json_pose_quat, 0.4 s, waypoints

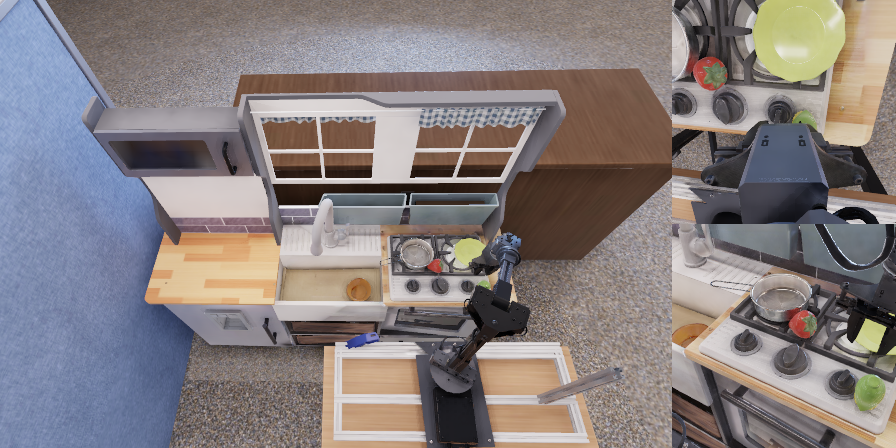R 259 -105 94, 0 14 -99, 6 -99 -14, 29. Camera -212 242 1057, 53 5 -84, 4 -100 -3
{"arm": {"position": [0.259, -0.105, 0.094], "rotation": [0.069, -0.997, -0.031, -0.003], "gripper": 0.029}}

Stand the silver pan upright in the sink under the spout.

{"arm": {"position": [0.345, 0.014, 0.074], "rotation": [0.034, -0.983, -0.178, 0.017], "gripper": 0.028}}
